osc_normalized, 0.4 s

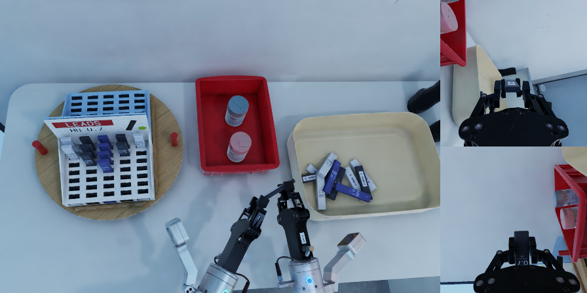R 474 -3 169, 98 16 9, 7 17 -98, 19. L 443 59 177, 86 -50 3, -15 -21 97, 29. Camera 300 203 868, 35 -10 -93, -3 -99 10

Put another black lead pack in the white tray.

[0.000, 0.000, 0.003, 0.000, 0.000, 0.000, 0.83, 0.003, 0.001, 0.001, -0.002, -0.002, 0.006, 0.77]
